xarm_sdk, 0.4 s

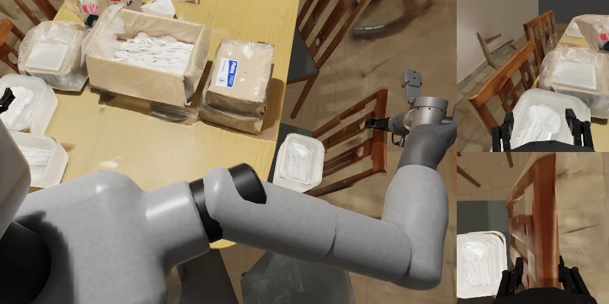R 119 -776 106, 31 -27 -91, -57 -82 5, 43. L 570 222 154, 95 -15 -28, -15 -99 0, 72. Camera -73 -184 858, 34 -18 -92, -37 -93 5
right.set_servo_cartesian([118.6, -776.2, 105.9, 176.8, -23.9, -33.5])
right.set_gripper_position(508)
left.set_servo_cartesian([570.3, 222.0, 154.1, 179.9, -73.8, -8.6])
left.set_gripper_position(850)

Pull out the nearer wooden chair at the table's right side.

right.set_servo_cartesian([114.2, -793.6, 110.8, 175.7, -24.8, -32.4])
right.set_gripper_position(0)
